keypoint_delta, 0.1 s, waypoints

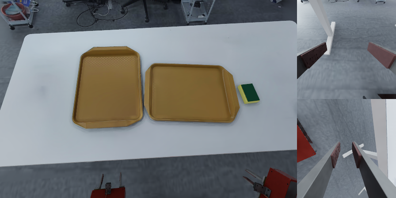R 447 734 3, -12 85 51, 26 -46 85, 26. L -163 1012 0, -5 66 75, 100 -2 8, 94. Base. Camera 711, 4 90 43, 100 -4 0

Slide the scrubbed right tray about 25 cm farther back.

R500477500501498504499502496 L500477500500500500500500500 B500500499
